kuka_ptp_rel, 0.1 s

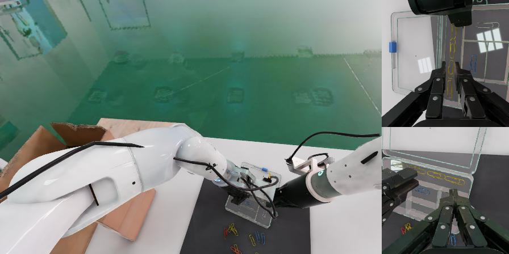R joints 91 -74 -72 36 -98 -67 107, 485 -94 36, 10 30 -95, -4 -95 -31, 0. L joints -91 82 84 -48 102 51 -24, 510 -29 39, 23 -35 -91, -94 15 -29, 12. Camera 225 20 713, 60 25 -76, 26 -96 -12

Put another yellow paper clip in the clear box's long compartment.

R: PTP_REL {A1 -0.05, A2 -0.06, A3 0.01, A4 -0.14, A5 0.01, A6 0.06, A7 -0.10}
L: PTP_REL {A1 -0.16, A2 -0.56, A3 0.95, A4 -5.13, A5 2.53, A6 1.64, A7 -9.91}
L: GRIP(40.9)
